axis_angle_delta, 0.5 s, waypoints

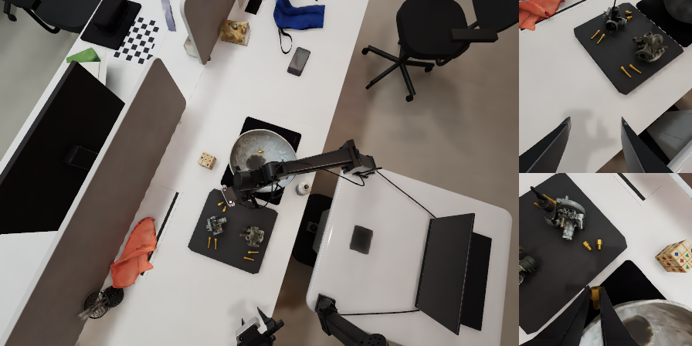R 483 -2 133, 43 32 -84, 72 -69 10, 15. L 286 377 168, 54 -39 -74, -58 -81 0, 59. Camera 378 61 967, 6 -19 -98, -94 -34 1

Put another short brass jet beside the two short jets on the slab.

right position: 0.8 5.7 -5.4; rotation: 0.09 -0.09 0.99 23.3; gripper: 0.0
left position: 0.0 0.0 0.0; rotation: 0.14 0.99 -0.02 0.1; gripper: 6.0
